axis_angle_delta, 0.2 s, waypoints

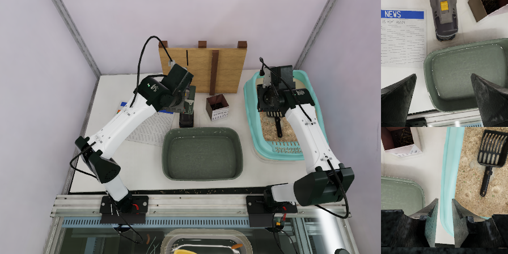R 333 -263 252, 65 7 -76, 11 -99 0, 21. L 311 71 281, 62 -10 -78, -16 -99 -1, 85. Camera -177 -3 949, 51 3 -86, 0 -100 -3

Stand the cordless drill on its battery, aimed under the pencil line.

done
